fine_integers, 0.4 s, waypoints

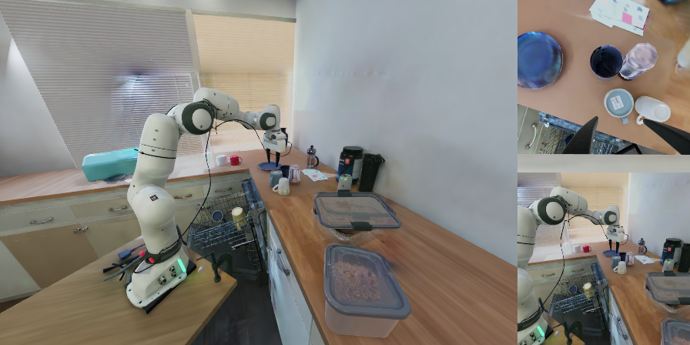R 658 -151 155, 1 1 -100, -48 -88 -1, 82. Camera -215 -598 489, 78 50 -37, 52 -85 -4
65823,-15138,15503,-30359,7752,-118,8199

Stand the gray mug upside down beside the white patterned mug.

64343,-13586,16984,-30401,7798,-123,8280
